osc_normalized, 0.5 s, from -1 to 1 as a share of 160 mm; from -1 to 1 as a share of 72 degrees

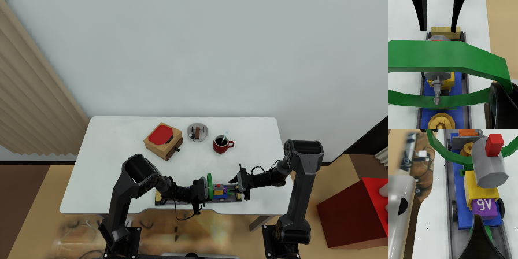R 228 -149 93, 3 76 -65, 100 -1 3, 38. L 160 -37 123, 2 -77 -64, -100 -3 1, 5. Camera -110 18 1065, 57 1 -82, 0 -100 -1

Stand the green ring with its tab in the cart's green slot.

[0.000, 0.000, 0.000, 0.000, 0.000, 0.000, 0.23, -0.003, -0.006, -0.097, -0.006, 0.008, -0.006, 1.00]
